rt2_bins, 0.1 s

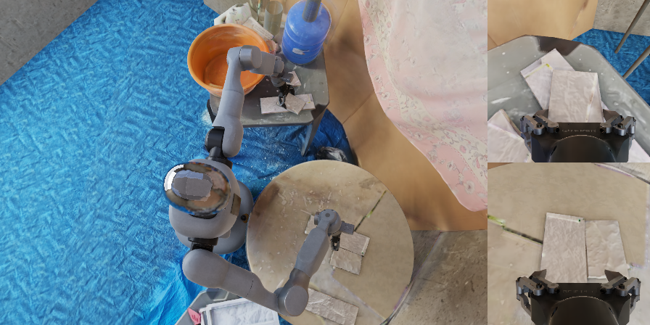R 613 -41 100, 47 -22 -86, -18 -97 15, 102. L 274 689 15, 46 -18 -87, -35 -94 1, 96. Camera 133 -81 1532, -4 23 -97, 98 18 0

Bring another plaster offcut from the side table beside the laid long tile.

0 126 105 127 132 127 127 0 129 126 138 127 128 129 65
